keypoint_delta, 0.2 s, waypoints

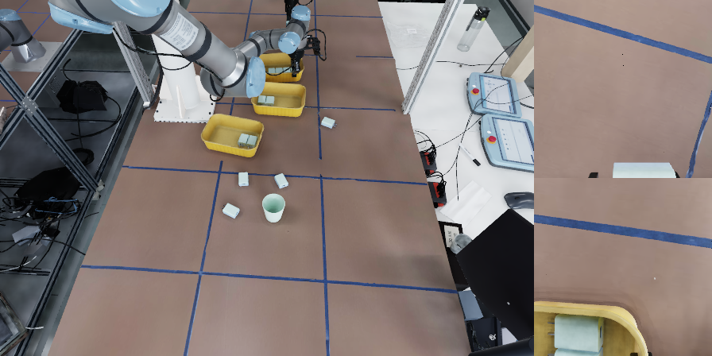R 120 962 1282, -1 99 10, 10 11 -99, 8. L 113 904 1615, 0 100 0, 21 0 -98, 62. Camera 1017, -1 82 57, 100 1 0

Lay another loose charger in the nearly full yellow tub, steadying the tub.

R500499501501501492500499507 L479506416496500517504500481
